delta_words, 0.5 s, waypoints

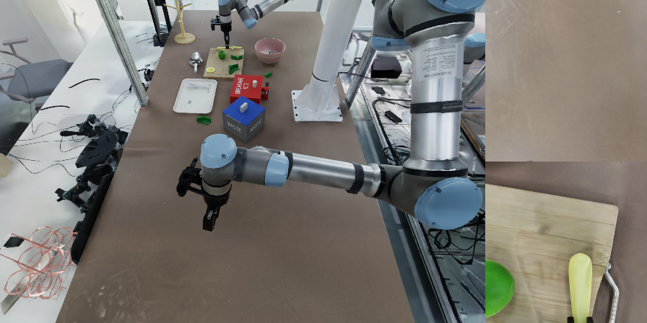R -111 958 1678, 0 100 1, -10 -1 99, 15. L -88 730 323, -11 99 -5, 24 7 97, 87. Camera 1005, 0 81 58, 100 0 0

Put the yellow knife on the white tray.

R up 33 away 2 tipaway 0 close 15 L open 1
